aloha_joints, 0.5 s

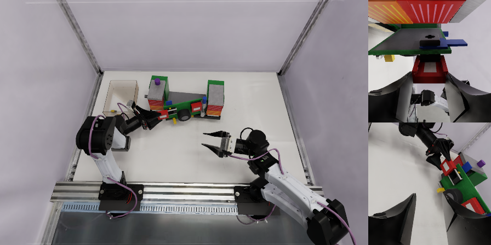R joints 32 42 19 22 -47 -33, 173 -65 220, 18 98 -1, 83 -15 53, 41. L joints 0 106 22 87 52 -92, 329 150 141, 62 -79 2, -2 1 100, 47. Camera -173 12 956, 50 1 -87, 2 -100 -1
[-0.008, 1.855, 0.382, 1.513, 0.904, -1.602, 0.52, 0.564, 0.734, 0.325, 0.389, -0.825, -0.574, 0.46]

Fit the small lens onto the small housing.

[-0.107, 1.866, 0.434, 1.460, 0.804, -1.596, 0.01, 0.564, 0.734, 0.325, 0.389, -0.825, -0.574, 0.46]
